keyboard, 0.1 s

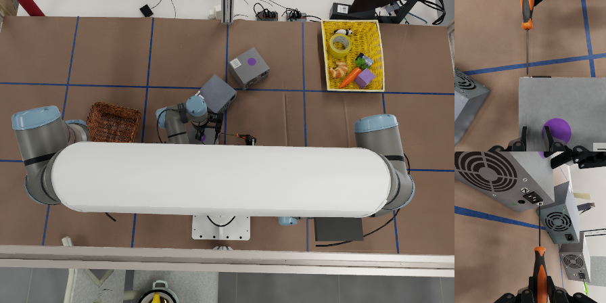R 112 1560 464, -15 54 83, 7 -83 56, 23. L -100 1528 494, 1 100 0, -17 1 -99, 27. Camera 1627, 1 97 25, 100 -1 0

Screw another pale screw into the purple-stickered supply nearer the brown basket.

R> a4 w1 x23
